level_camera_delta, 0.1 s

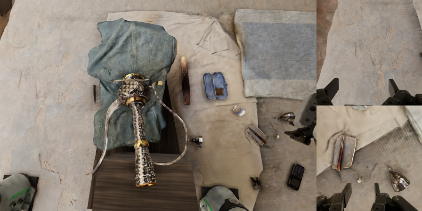R 543 571 16, 9 99 -5, 56 -1 83, 44. L -721 303 82, 3 89 46, 100 -1 -4, 88. Camera 685, -2 98 20, 100 2 0

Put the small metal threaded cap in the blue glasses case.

R531512500500475505501
